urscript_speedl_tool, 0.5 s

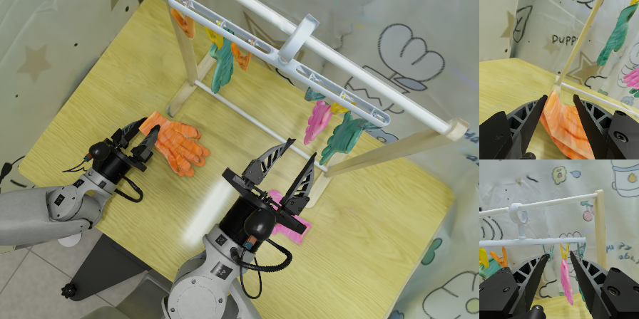R 94 462 65, 60 -2 80, 79 15 -59, 43. L -222 744 171, 58 15 80, 78 -41 -48, 51. Camera 800, 0 99 11, 100 0 0

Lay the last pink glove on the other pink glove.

speedl(in_tool([0.002, -0.001, 0.000, 0.00, 0.00, 0.00]), a=5) # right
rq_move(120) # right
speedl(in_tool([0.070, -0.014, -0.039, -0.03, 0.03, 0.05]), a=5) # left
rq_move(95) # left
